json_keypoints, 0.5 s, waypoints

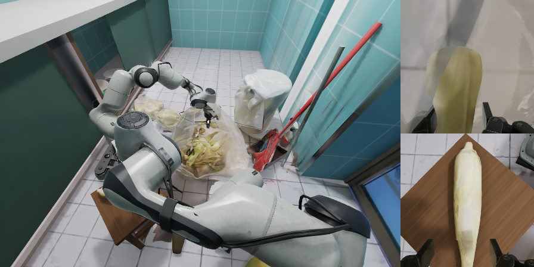R -195 -42 401, -16 24 -96, 88 47 -3, 70. L 573 39 35, 7 4 -100, -90 -42 -8, 54. Camera -287 -389 983, 58 34 -74, 51 -86 0
{"right": {"points": [-175.8, -70.9, 516.4, -234.4, -63.2, 402.7, -155.1, -21.2, 400.2]}, "left": {"points": [564.7, 34.3, 154.4, 539.8, 23.5, 31.8, 606.7, 54.7, 37.8]}}

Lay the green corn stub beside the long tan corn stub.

{"right": {"points": [-167.0, -92.2, 566.2, -220.8, -84.6, 450.2, -140.8, -44.6, 450.2]}, "left": {"points": [570.8, 30.4, 151.0, 545.7, 19.5, 28.5, 612.9, 49.9, 34.4]}}
